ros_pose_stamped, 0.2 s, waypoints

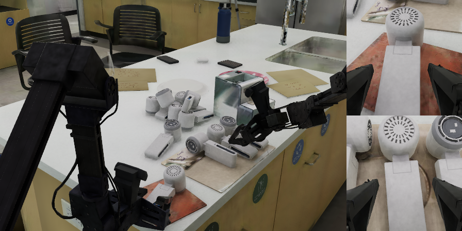R 660 -194 55, 65 49 -57, 64 -76 7, 62. L 426 64 38, 81 -54 -20, -56 -83 -3, 62. Camera -285 107 577, 90 -10 -42, -11 -99 0
right_pose: {position: {x: 0.6600, y: -0.1936, z: 0.0552}, orientation: {x: -0.828, y: -0.320, z: -0.443, w: 0.127}}
right_gripper: {position: 0.0616}
left_pose: {position: {x: 0.4261, y: 0.0640, z: 0.0382}, orientation: {x: 0.738, y: -0.236, z: 0.607, w: 0.174}}
left_gripper: {position: 0.0618}

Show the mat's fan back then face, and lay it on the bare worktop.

right_pose: {position: {x: 0.6661, y: -0.1879, z: 0.0307}, orientation: {x: -0.830, y: -0.316, z: -0.440, w: 0.129}}
right_gripper: {position: 0.0628}
left_pose: {position: {x: 0.4150, y: 0.0667, z: 0.0195}, orientation: {x: 0.750, y: -0.248, z: 0.585, w: 0.181}}
left_gripper: {position: 0.0628}
